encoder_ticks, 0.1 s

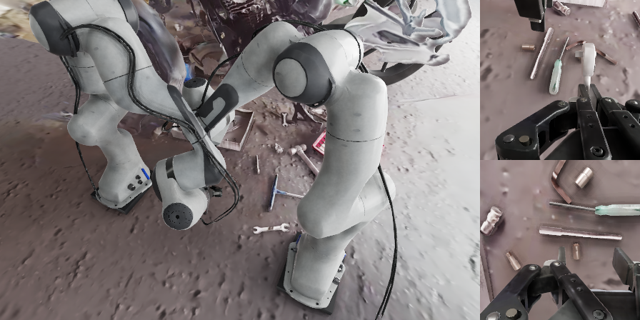R joints 53 17 20 -129 -9 148 -21, 154 142 102, -1 4 -100, -99 -16 1, 54. L joints -78 8 -30 -144 42 109 21, 32 39 121, 71 25 -66, 33 -94 0, 7. Camera -437 -309 898, 61 29 -74, 43 -90 1
2648,2242,2275,578,1944,3727,1805,54,1163,2144,1704,415,2522,3284,2283,7

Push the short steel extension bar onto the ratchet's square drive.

2683,2321,2264,668,1894,3691,1824,55,1162,2145,1704,417,2519,3282,2282,0
